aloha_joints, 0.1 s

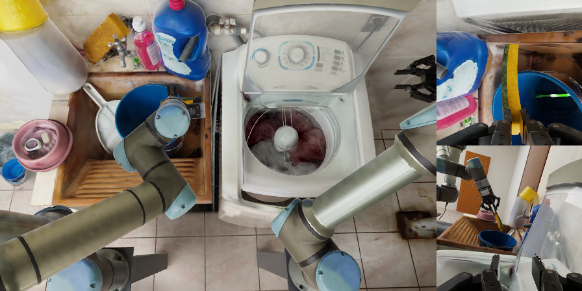R joints 34 -46 54 -21 -51 -6, 530 -577 284, 11 98 -16, 97 -6 24, 40. L joints 36 -91 124 -140 -58 -143, 505 106 189, 56 12 -82, -82 -3 -57, 12. Camera 73 -22 991, 34 -2 -94, -2 -100 1
[0.625, -1.581, 2.172, -2.451, -1.013, -2.490, 0.13, 0.590, -0.807, 0.943, -0.362, -0.891, -0.098, 0.46]

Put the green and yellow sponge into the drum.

[0.582, -1.470, 1.968, -2.253, -1.128, -2.541, 0.00, 0.532, -0.812, 0.954, -0.254, -0.740, 0.017, 0.45]
